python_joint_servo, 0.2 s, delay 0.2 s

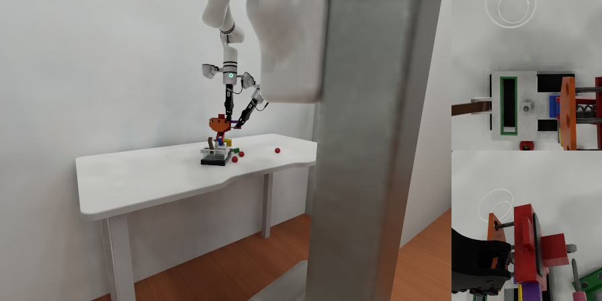R joints 33 90 -115 -76 82 59 -16, 373 -91 128, 17 57 -81, 63 -69 -35, 11. L joints -105 -112 -30 -25 -102 83 88, 339 -10 167, -7 8 -99, 67 -73 -10, 4. Camera -428 576 273, 78 -58 -24, -60 -80 0
right.servo_j([0.582, 1.568, -2.004, -1.330, 1.425, 1.033, -0.283])
right.gripper.move(0.011)
left.servo_j([-1.825, -1.950, -0.522, -0.432, -1.786, 1.441, 1.532])
left.gripper.move(0.004)

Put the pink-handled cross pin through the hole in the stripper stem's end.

right.gripper.move(0.000)
left.servo_j([-1.842, -1.978, -0.529, -0.365, -1.790, 1.440, 1.568])
left.gripper.move(0.000)
